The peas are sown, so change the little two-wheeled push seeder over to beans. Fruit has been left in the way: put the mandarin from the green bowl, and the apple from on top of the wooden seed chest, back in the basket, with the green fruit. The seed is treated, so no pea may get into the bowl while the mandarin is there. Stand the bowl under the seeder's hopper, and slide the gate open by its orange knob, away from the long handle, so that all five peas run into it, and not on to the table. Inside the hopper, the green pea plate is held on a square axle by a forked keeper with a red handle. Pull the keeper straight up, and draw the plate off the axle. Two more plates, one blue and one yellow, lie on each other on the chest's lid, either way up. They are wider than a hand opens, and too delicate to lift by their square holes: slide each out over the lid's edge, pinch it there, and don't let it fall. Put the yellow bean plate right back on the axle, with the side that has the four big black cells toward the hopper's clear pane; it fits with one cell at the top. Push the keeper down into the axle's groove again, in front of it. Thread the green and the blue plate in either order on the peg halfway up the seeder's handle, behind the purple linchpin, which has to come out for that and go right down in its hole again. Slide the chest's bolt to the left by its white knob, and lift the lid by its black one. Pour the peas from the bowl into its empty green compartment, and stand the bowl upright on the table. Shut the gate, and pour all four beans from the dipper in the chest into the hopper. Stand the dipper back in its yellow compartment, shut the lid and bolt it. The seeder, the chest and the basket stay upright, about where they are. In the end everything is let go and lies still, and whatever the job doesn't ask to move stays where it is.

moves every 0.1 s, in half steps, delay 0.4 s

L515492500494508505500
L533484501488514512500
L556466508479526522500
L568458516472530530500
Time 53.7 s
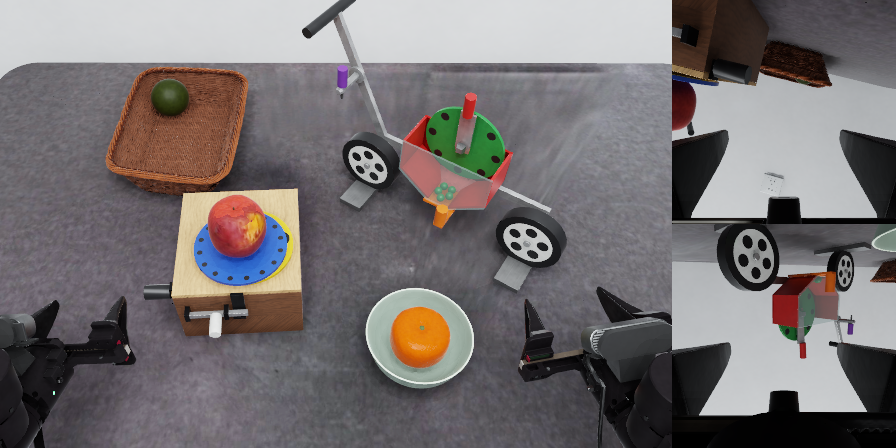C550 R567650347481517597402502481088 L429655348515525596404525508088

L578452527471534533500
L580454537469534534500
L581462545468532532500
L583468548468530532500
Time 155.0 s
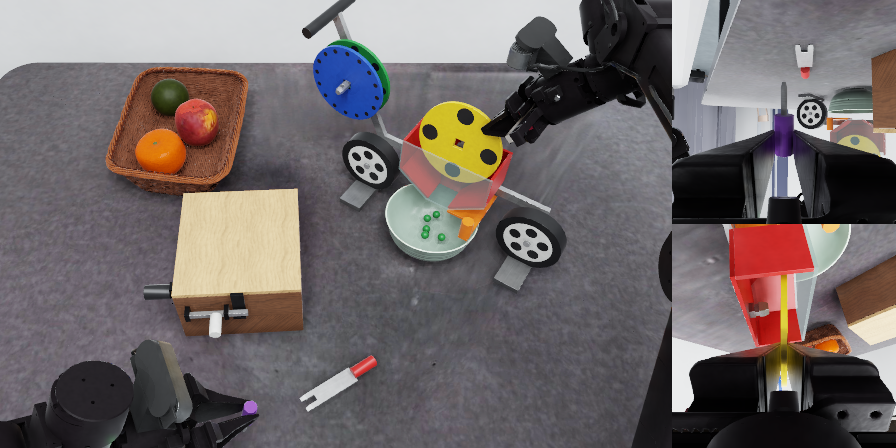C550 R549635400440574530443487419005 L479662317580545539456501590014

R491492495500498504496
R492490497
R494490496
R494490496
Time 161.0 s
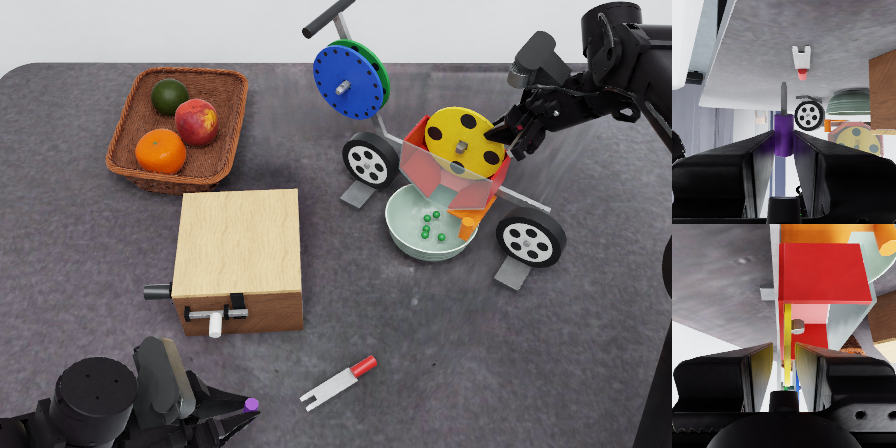C550 R554641406444573539444501417018 L479661319579546540454501589014

R530468474499502498500 L533436628511472491490
R531470466499506498500 L531440628509472491490
R537488446498522496500 L529444629508470492490
R544508428497538493500 L530448631508470492490
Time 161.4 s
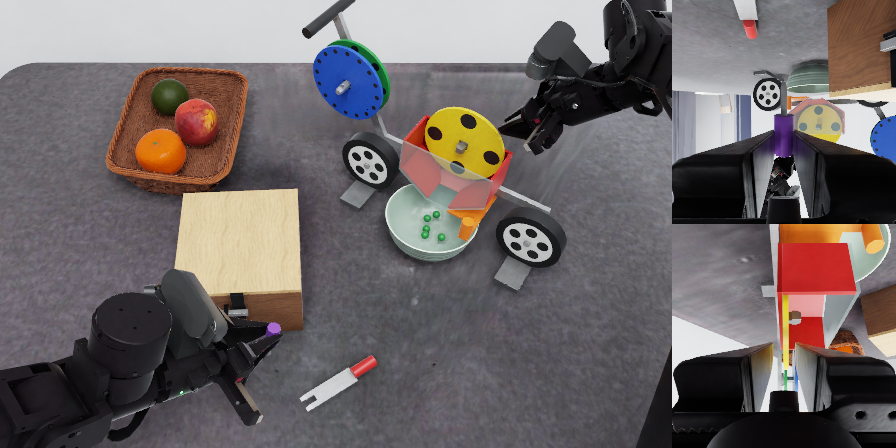C550 R557635404444573539443501418018 L485651339572541556439499580014

R551516418502552495500 L528452632506472493490
R555518416510560498500 L526456633504472494490
R548520417519564503500 L524458632504472494490
R542520422527564507500 L523464630502470495490
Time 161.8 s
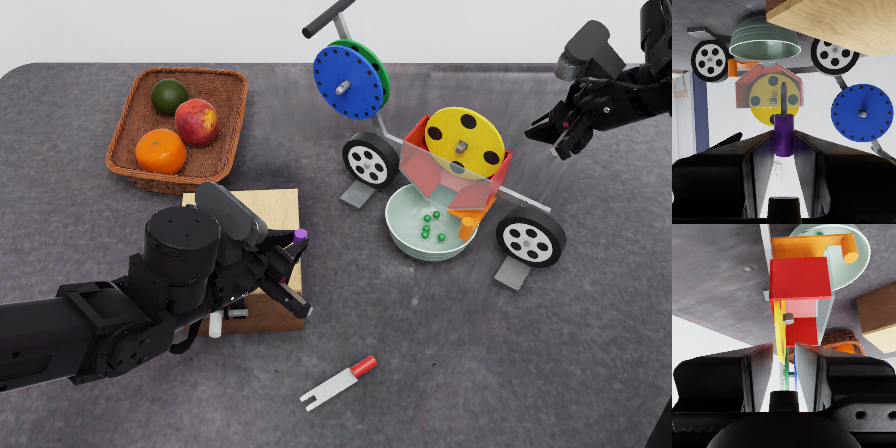C550 R564631394449574543436501423018 L492640364563534570426497567014

R536520425534564513500 L523470630502470495490
R534520428540564517500 L524472632502470495490
R529516443542556516500 L521476624503470497490
R528514455541548513500 L516480615503472497490
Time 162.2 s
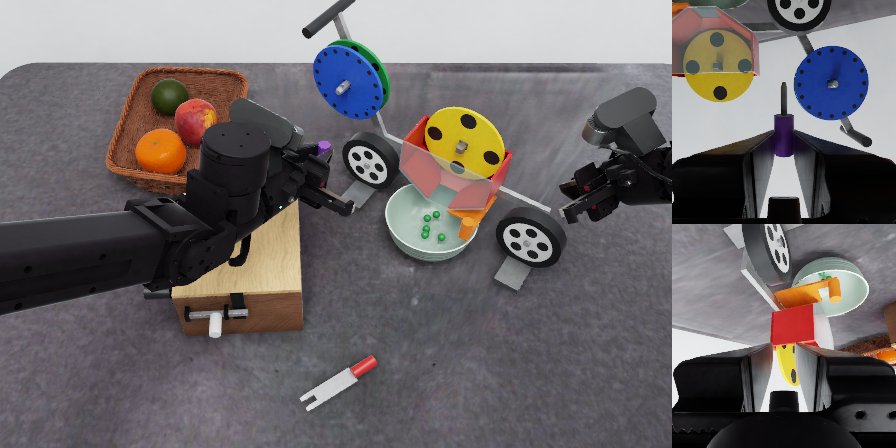C550 R572636375468572562413504450018 L499629390551527581416499554014

R526506469532536508500 L510494592504476498490
R524500480525526502500 L505508575502482499490
R516494493515516500500 L499526553498490501490
R511490500508508499500 L496538541496494502490
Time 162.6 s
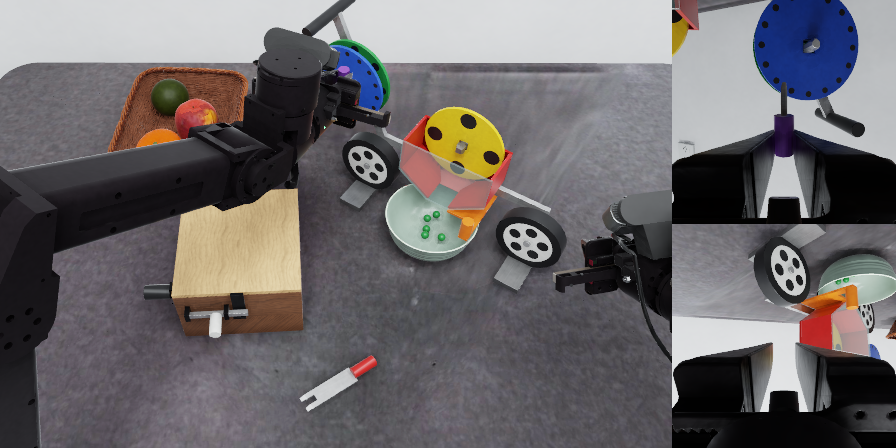C550 R576643359488553584401502485018 L504621414537521591407501537014

R506488504505504498500 L492540526
R505490502505504498500 L493538514
R506490504505504498500 L493530510
R506490504505504498500 L496532511
